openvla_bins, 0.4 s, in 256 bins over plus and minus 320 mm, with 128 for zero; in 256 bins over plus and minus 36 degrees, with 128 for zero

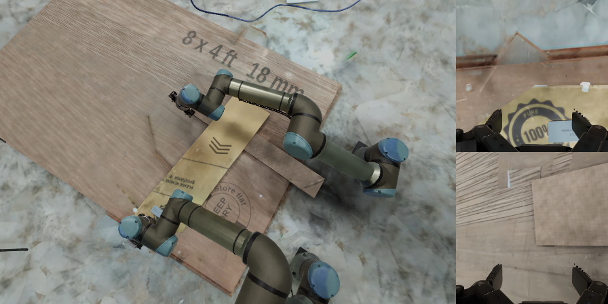R -248 -233 1255, -32 -1 95, 68 69 24, 87. L -323 338 1106, 0 28 96, -81 -56 17, 87. Camera 1212, 0 -28 -96

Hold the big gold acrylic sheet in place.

128 128 128 128 128 128 254 128 128 128 128 128 128 254
